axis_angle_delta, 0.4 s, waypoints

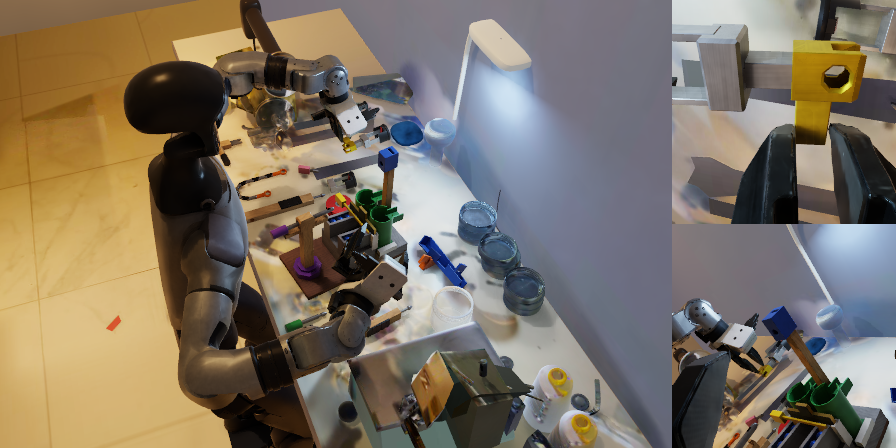R 240 -190 264, 65 75 8, 67 -53 -53, 72. L 331 225 113, 16 -2 -99, -98 -8 -16, 13. Camera -43 -771 1028, 22 63 -75, 94 -33 0

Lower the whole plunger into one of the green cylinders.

right position: 0.3 2.8 1.3; rotation: 0.85 -0.50 0.13 10.4; gripper: 7.2
left position: 1.4 -3.9 4.9; rotation: -0.55 -0.45 -0.70 11.4; gripper: 0.0
